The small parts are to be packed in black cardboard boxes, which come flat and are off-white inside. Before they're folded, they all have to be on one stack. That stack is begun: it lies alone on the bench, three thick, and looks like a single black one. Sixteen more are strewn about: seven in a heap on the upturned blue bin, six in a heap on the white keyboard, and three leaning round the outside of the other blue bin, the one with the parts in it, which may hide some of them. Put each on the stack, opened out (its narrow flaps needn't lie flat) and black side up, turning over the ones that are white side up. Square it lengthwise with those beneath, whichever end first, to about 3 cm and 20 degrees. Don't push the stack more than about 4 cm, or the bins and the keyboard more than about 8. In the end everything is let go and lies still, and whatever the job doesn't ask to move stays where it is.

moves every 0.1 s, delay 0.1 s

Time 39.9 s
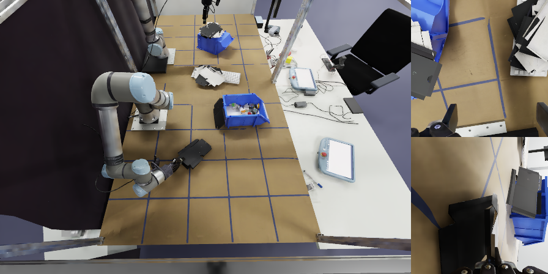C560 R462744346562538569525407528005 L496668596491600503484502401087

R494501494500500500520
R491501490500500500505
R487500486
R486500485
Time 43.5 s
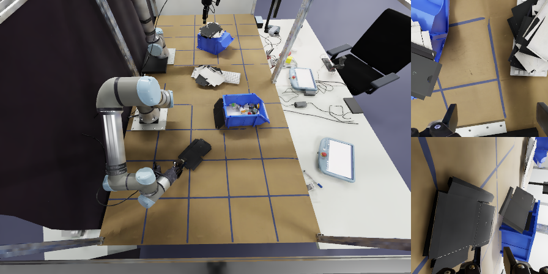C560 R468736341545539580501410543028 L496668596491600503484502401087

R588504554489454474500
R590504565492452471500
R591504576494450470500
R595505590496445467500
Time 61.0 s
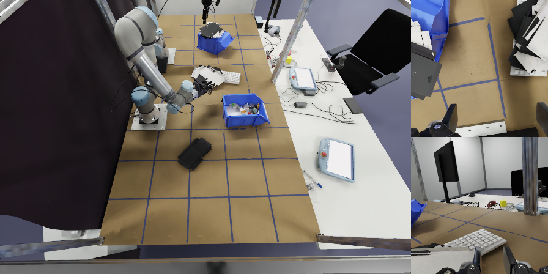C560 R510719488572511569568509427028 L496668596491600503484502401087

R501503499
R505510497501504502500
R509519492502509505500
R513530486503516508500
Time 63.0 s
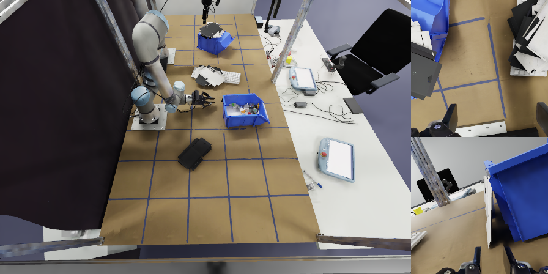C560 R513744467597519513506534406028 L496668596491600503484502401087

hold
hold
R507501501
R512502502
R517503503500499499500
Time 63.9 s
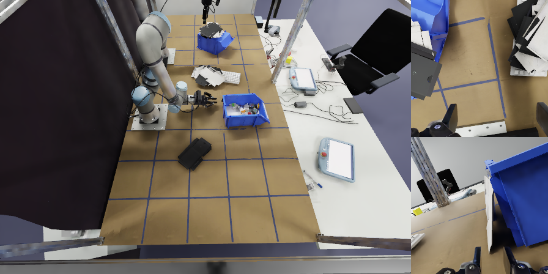C560 R518744467597518514507533406028 L496668596491600503484502401087

R521504502
R521504503
R522504503
R522504503
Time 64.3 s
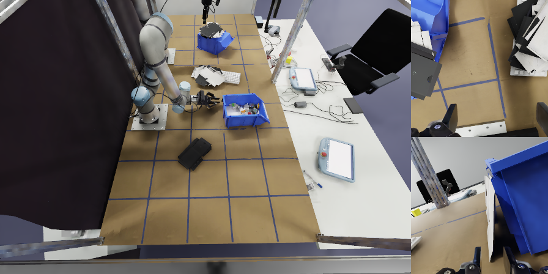C560 R523745468597518514507533406028 L496668596491600503484502401087

R523505503
R520504503
R516504502
R512503502
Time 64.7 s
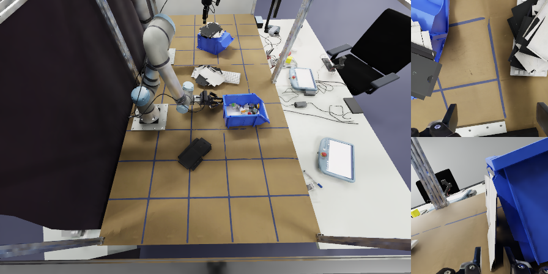C560 R528746469597518514507533406028 L496668596491600503484502401087

R509502502501499500472
R507501501501499500472
R504501502501499500472
R502500503
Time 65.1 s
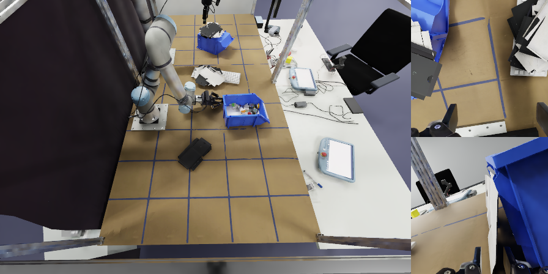C560 R531747469597518514508534406024 L496668596491600503484502401087

R501500503500500500480
R500499504500500500494
R499497508
R499494513
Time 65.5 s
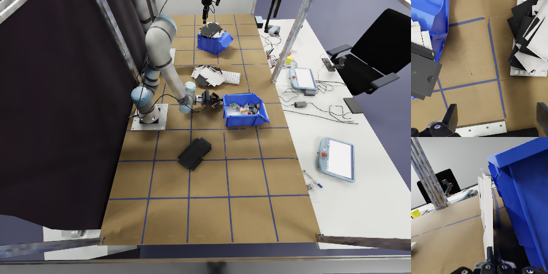C560 R531747470597518515508534406001 L496668596491600503484502401087

R499493515
R499487514
R499483512
R499479510
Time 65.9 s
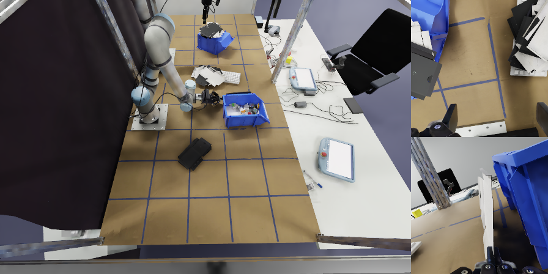C560 R531745473597518515508534406001 L496668596491600503484502401087

R499477509
R499481506
R499480506
R499480506
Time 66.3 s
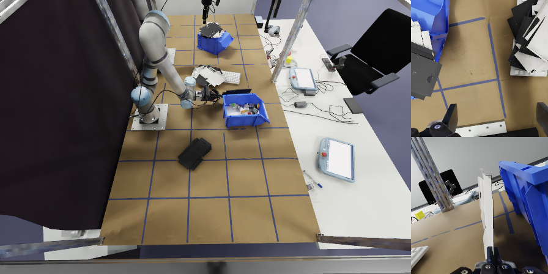C560 R531741475597518515508534406001 L496668596491600503484502401087

R499478506
R500476507
R500480506
R500480506
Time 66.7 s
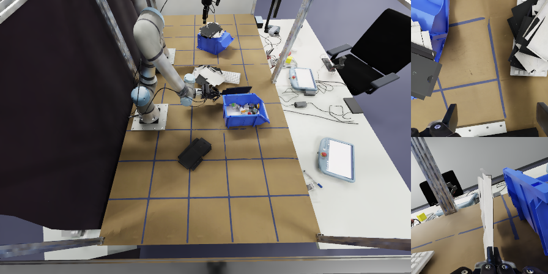C560 R531736477597518515508534406001 L496668596491600503484502401087

R499479506
R499478506
R499476507
R499480506
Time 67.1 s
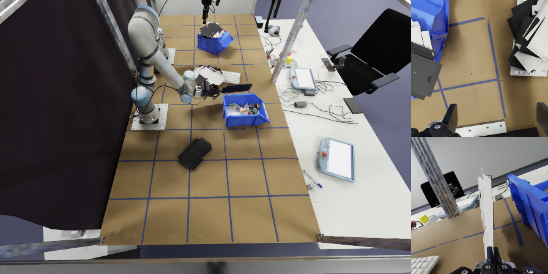C560 R531731478597518515508534406001 L496668596491600503484502401087

R500486504
R500491502
R500495501
R500497501
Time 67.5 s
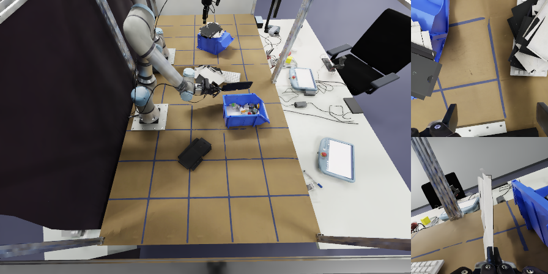C560 R531728479597518515508534406001 L496668596491600503484502401087

R500498500
hold
hold
hold
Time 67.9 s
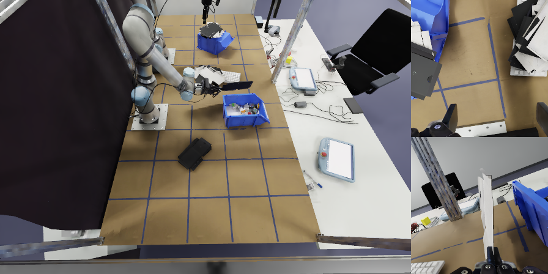C560 R531727479597518515508534406001 L496668596491600503484502401087

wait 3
R503493499500499498499
R511472497498496494499
R520442494495492487499
R527409489491488479499
R528380484486485472499
R521400486487488477499
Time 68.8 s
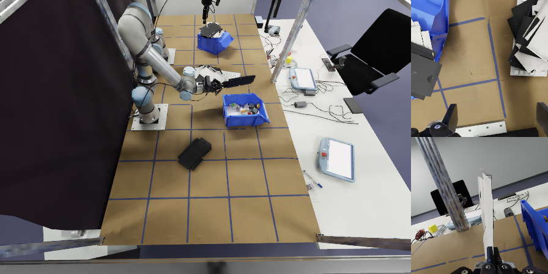C560 R535715478598509520516530406001 L496668596491600503484502401087

R514389483483487474499
R504386482479487473499
R496384481476486472499
R490394483475487473499
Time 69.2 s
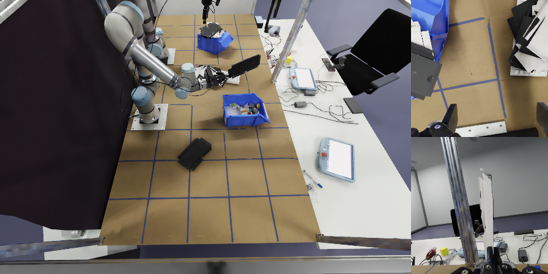C560 R539688474595491531532512406001 L496668596491600503484502401087

R488417487479490479499
R490445492485494485499
R493468496491497491499
R496483498495498495499
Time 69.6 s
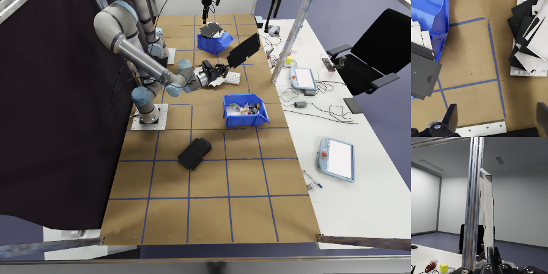C560 R537667471589480542540489409001 L496668596491600503484502401087

R498492499498499498499
R499496500
R500498500
hold
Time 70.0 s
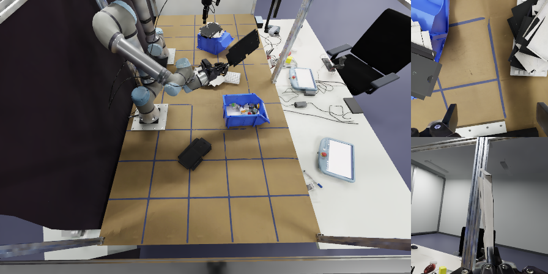C560 R536664470588479543541486410001 L496668596491600503484502401087

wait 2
R501501498499500500499
R504502492496500499499
R508504481491500497499
R513507468486501495499
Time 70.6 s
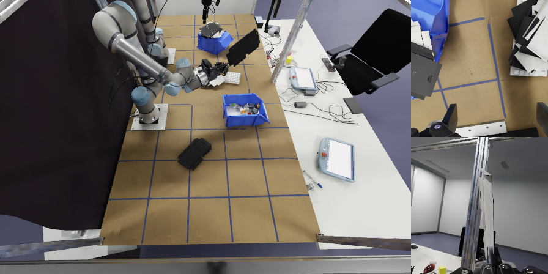C560 R537663470587479544541484410001 L496668596491600503484502401087

R516510454480501493499
R518515439474501492499
R517520423469500490499
R513526408464500490499
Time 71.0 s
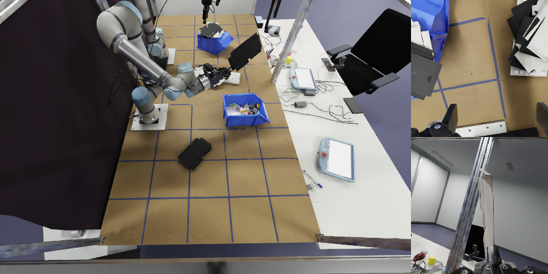C560 R540665462587480546540472413001 L496668596491600503484502401087

R506532394460499489499
R496539381457499489499
R493532405467499491499
R482537398465498491499
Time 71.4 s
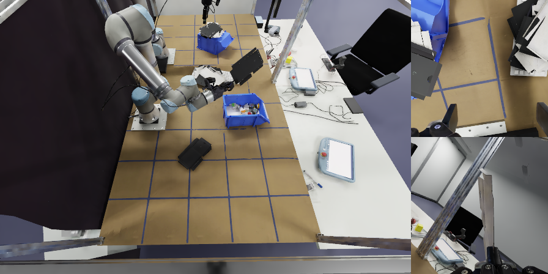C560 R543672436585489551535440428001 L496668596491600503484502401087

R470543390463497492499
R455552376459496492499
R460543399467497494499
R446549393466496494499
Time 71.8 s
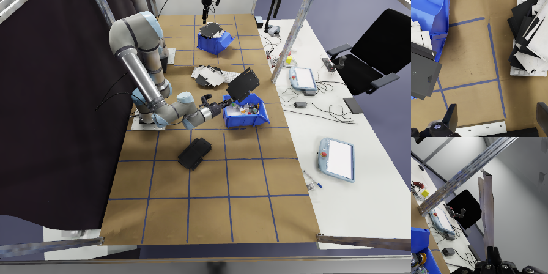C560 R537682410583499555531418451001 L496668596491600503484502401087

R432553391465495495499
R443543414473495496499
R428549408471494497499
R416553407470493497499
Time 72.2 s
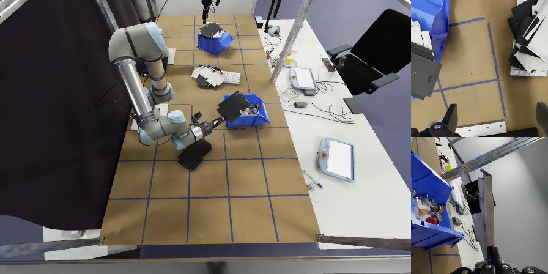C560 R524693385582510557528407477001 L496668596491600503484502401087

R430543427476494498499
R418547424475494498499
R410549427476493499499
R401551428476492499499
